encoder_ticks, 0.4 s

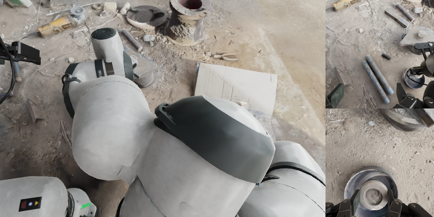R joints -79 -49 119 -110 53 124 8, 422 137 85, 0 -1 -100, 9 -100 1, 51. L joints 7 -64 3 -163 -2 128 10, 350 355 399, 49 0 -87, -1 -100 -1, 89. Camera -1 3 759, 49 -5 -87, -3 -100 4
1150,1490,3404,798,2650,3464,2143,51,2131,1320,2083,188,2029,3503,2162,89

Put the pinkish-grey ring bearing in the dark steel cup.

1139,1480,3412,820,2653,3455,2150,10,2131,1320,2083,188,2029,3503,2162,89
